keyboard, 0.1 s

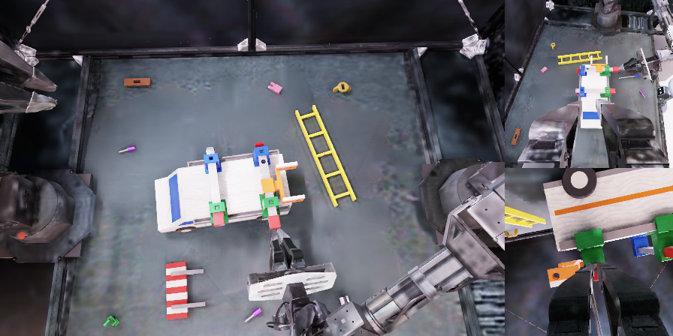R 54 687 111, -22 50 84, -97 -18 -15, 0. L -222 349 211, 75 66 12, 16 -1 -99, 15. Camera 822, 1 94 34, 100 -1 0

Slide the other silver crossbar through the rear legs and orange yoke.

R> f1 w2 L> x1
